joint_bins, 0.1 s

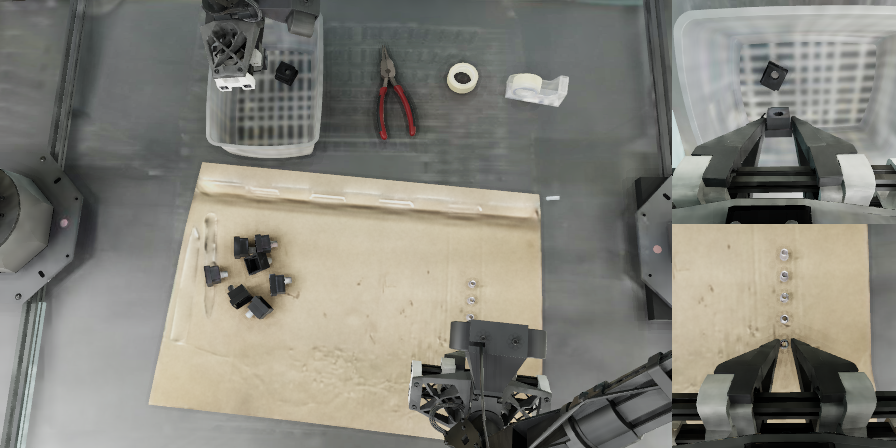R joints 38 26 13 -23 75 143, -150 -153 28, 53 -6 -85, -7 -100 2, 7. L joints 38 14 19 -5 51 39, 238 141 63, 1 -13 -99, -100 -3 -1, 23. Camera -168 -18 788, 24 5 -97, 4 -100 -4

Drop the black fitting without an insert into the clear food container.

128 129 128 128 128 128 0 128 128 128 128 128 127 173
